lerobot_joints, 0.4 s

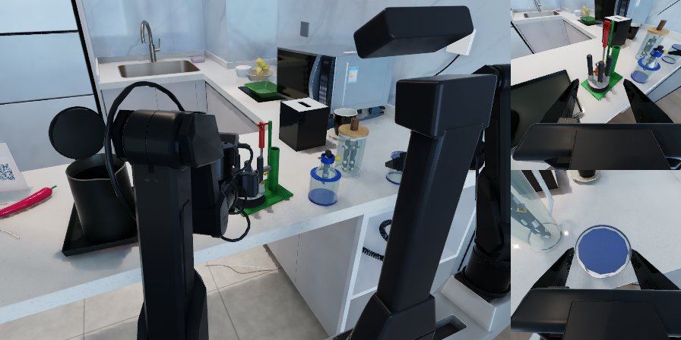R joints -16 112 -11 -74 -1 1, 360 -429 57, 84 -24 -49, -27 -96 0, 93. L joints -34 99 -16 -74 1 1, 331 116 164, 82 -53 -21, -54 -84 0, 79. Camera -278 333 533, 80 -34 -49, -39 -92 0
{"right_j1.pos": -16.5, "right_j2.pos": 111.8, "right_j3.pos": -11.3, "right_j4.pos": -73.7, "right_j5.pos": -0.6, "right_j6.pos": 0.8, "right_grip.pos": 92, "left_j1.pos": -33.5, "left_j2.pos": 99.4, "left_j3.pos": -16.3, "left_j4.pos": -73.8, "left_j5.pos": 1.0, "left_j6.pos": 0.5, "left_grip.pos": 79}

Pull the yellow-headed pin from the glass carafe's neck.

{"right_j1.pos": -16.8, "right_j2.pos": 95.5, "right_j3.pos": -12.4, "right_j4.pos": -56.9, "right_j5.pos": -0.3, "right_j6.pos": 0.7, "right_grip.pos": 94, "left_j1.pos": -33.5, "left_j2.pos": 99.4, "left_j3.pos": -16.3, "left_j4.pos": -73.8, "left_j5.pos": 1.0, "left_j6.pos": 0.5, "left_grip.pos": 79}
